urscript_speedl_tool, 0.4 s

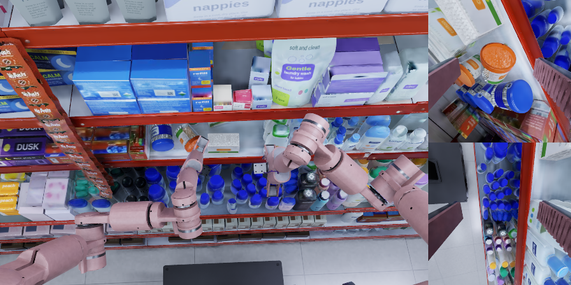R 149 1091 389, -8 97 22, -3 -22 97, 81. L -64 1102 463, 2 75 66, -48 58 -65, 81. Camera 1188, 0 91 41, 100 0 0

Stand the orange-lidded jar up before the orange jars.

speedl(in_tool([0.000, 0.000, 0.000, 0.00, 0.00, 0.00]), a=5) # right
rq_move(1) # right
speedl(in_tool([-0.061, -0.016, 0.057, -0.32, -0.38, 0.83]), a=5) # left
rq_move(1) # left
